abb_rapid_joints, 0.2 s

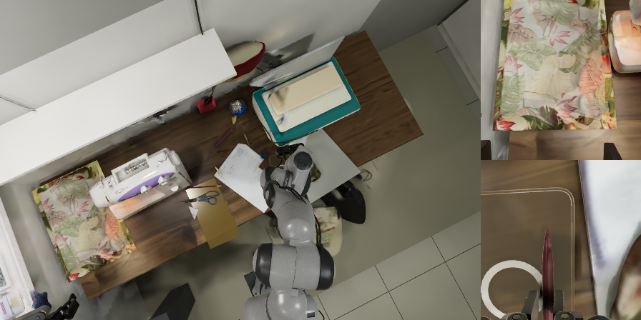R joints -21 25 -12 -131 10 154 -29, 432 -596 20, -2 0 -100, -21 -98 1, 16. L joints 5 -63 6 -162 2 125 7, 344 358 383, 44 -1 -90, 0 -100 1, 88. Camera 422 -338 1489, 10 -5 -99, -41 -91 0
T_ROB_R: MoveAbsJ [-21.0,24.8,-11.8,-131.3,10.0,154.0,-29.3], vmax, fine, tool0;
T_ROB_R: g_MoveTo 16.2;
T_ROB_L: MoveAbsJ [4.5,-63.2,6.4,-162.5,1.8,125.3,7.4], vmax, fine, tool0;
T_ROB_L: g_MoveTo 88.4;

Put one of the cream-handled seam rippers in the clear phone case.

T_ROB_R: MoveAbsJ [-20.7,21.9,-12.1,-132.0,9.5,152.2,-29.2], vmax, fine, tool0;
T_ROB_R: g_MoveTo 23.6;
